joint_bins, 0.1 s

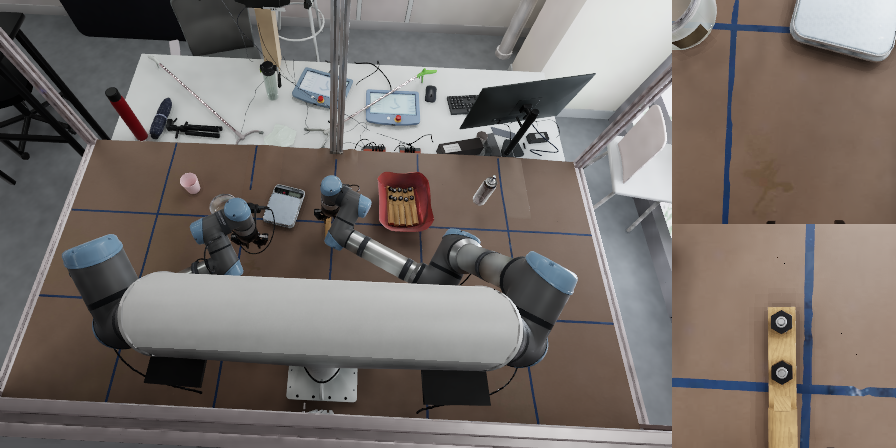R joints 37 -29 62 -84 114 61, 567 4 84, 0 1 -100, 3 -100 -1, 42. L joints -41 -107 -122 -79 -117 299, 396 296 190, 0 0 -100, 4 -100 0, 42. Camera -155 -25 1609, 42 0 -91, 4 -100 2

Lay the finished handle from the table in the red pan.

128 128 128 128 128 128 121 128 128 128 128 128 128 122
